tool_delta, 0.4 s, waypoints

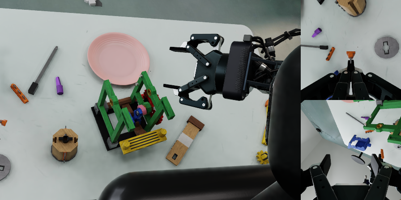R 188 531 370, -66 63 40, -4 51 -86, 72. L -159 737 304, 26 93 27, -24 33 -91, 2. Camera 857, 23 85 47, 96 -27 0

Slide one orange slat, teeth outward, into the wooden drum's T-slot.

R500500500500500500501 L599483508486531458498
